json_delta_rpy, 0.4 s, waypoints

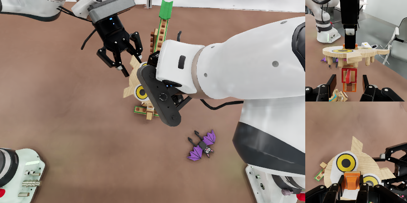R 227 -7 377, 34 44 -84, 68 50 54, 31. L 285 50 348, -68 -51 -53, -66 74 13, 53. Camera 5 1 790, 37 -2 -93, 2 -100 3

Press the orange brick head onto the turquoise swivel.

{"right": {"position": {"x": -0.4, "y": -0.6, "z": 0.3}, "grip": 0.00}, "left": {"position": {"x": -34.1, "y": -27.4, "z": -26.0}, "rotation": {"roll": -0.5, "pitch": -0.2, "yaw": 0.0}, "grip": 0.59}}
